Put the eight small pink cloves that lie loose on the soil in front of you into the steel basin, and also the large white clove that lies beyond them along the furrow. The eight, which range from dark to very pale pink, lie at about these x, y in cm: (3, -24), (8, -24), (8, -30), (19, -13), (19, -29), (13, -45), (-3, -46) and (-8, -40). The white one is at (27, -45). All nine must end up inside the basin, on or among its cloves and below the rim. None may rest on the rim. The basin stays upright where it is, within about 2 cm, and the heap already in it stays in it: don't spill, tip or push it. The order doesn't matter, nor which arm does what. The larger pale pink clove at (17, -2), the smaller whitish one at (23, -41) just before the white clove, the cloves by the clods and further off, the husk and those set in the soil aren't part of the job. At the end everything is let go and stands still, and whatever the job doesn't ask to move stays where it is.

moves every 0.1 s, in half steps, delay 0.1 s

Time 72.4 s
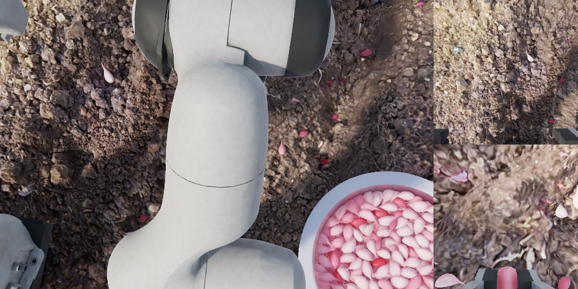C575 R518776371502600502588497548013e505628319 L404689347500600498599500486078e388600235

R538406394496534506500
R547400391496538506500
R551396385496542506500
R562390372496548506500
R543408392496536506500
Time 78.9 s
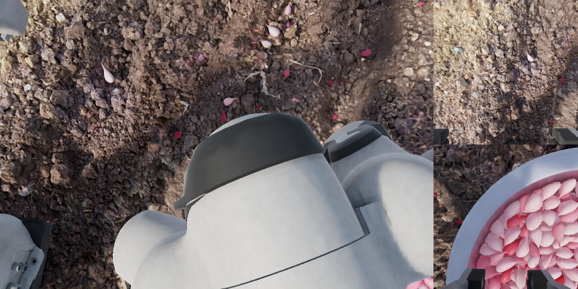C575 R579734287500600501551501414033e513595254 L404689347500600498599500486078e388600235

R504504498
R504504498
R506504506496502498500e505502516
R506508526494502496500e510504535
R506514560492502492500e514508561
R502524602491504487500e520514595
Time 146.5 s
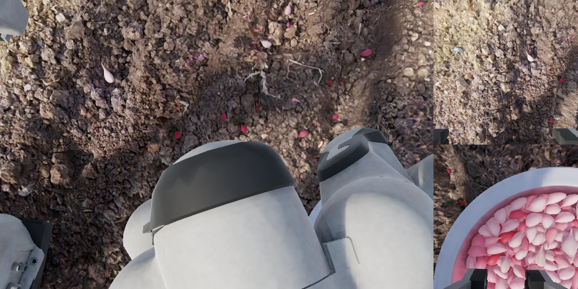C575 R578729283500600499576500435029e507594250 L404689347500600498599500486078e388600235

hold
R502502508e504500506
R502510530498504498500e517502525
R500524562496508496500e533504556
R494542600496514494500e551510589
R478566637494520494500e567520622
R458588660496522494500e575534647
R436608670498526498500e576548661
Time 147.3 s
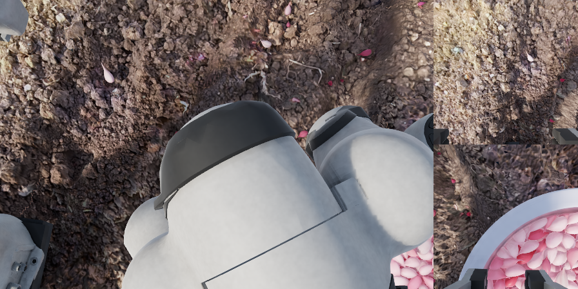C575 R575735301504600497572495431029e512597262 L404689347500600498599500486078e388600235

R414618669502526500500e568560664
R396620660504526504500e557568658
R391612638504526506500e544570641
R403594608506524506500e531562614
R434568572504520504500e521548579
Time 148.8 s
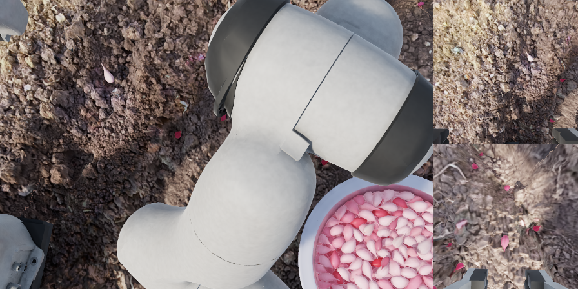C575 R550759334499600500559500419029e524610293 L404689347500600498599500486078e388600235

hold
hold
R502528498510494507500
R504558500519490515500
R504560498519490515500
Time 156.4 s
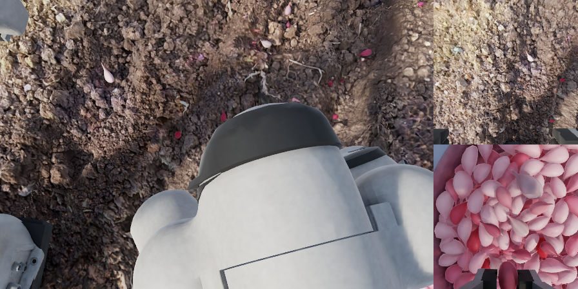C575 R578739271500600499494499400014e515596256 L404689347500600498599500486078e388600235

R493520425502522500500
R492534427502524500500
R493550421500526502500
R490548431498522504500
R491546445498512504500
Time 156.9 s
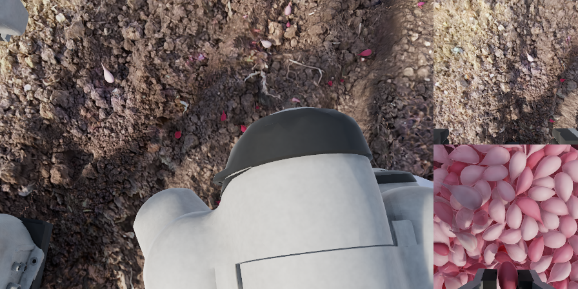C575 R579742259501600501480501402014e519597256 L404689347500600498599500486078e388600235

R494540462498506502500
R495530482500502502514
R494522492500500502510
R494512500500500504506
R494504502
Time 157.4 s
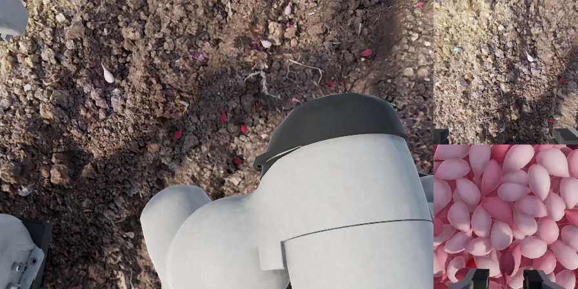C575 R579748252501600500477500403023e526599259 L404689347500600498599500486078e388600235

R492486502
R490470503
R488438505502502502540
R481408511506504504540
R475388515508506504540e325464373
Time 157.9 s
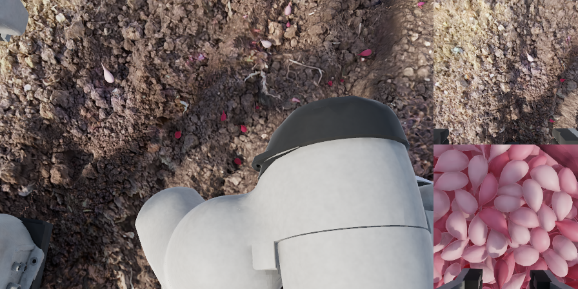C575 R582744251501600496479496402058e521598255 L404689347500600498599500486078e388600235

R471376514510506503520
R471392512510506501509
R469414508508506500500
R468448506506506500500
R466474504
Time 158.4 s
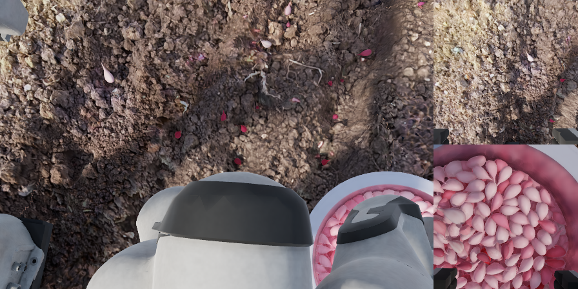C575 R583726252502600500478500402077e501594242 L404689347500600498599500486078e388600235

R468490504
R468498502500502506500
R470498502498502506500
R472498500498502506500
R478496503
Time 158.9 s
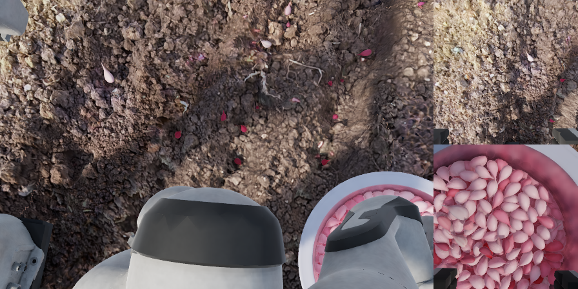C575 R580726252500600500478500403077e497595239 L404689347500600498599500486078e388600235

R486496501
R492496502
R496498500
hold
hold
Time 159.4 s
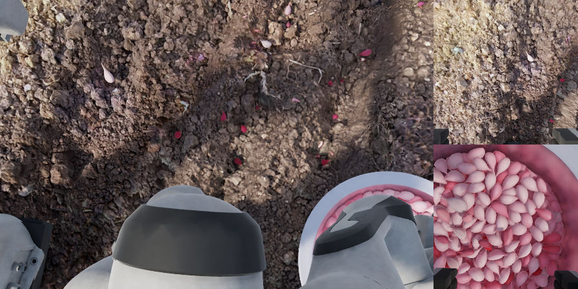C575 R578725252500600500477500403077e494595238 L404689347500600498599500486078e388600235

hold
hold
hold
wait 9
R504500500
R504498500
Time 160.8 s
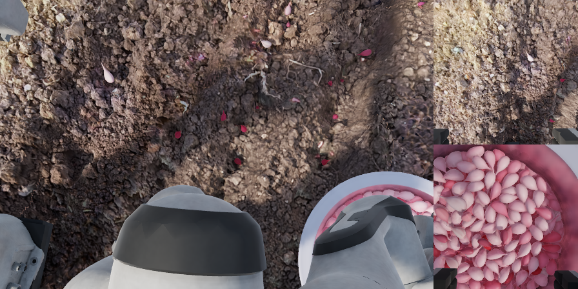C575 R578725252499600500477500403077e494595238 L404689347500600498599500486078e388600235

R506498500
R506498500
R504498500
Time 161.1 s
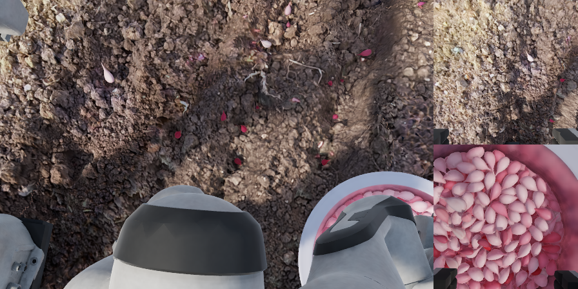C575 R578725252499600500477500403077e494595239 L404689347500600498599500486078e388600235

done
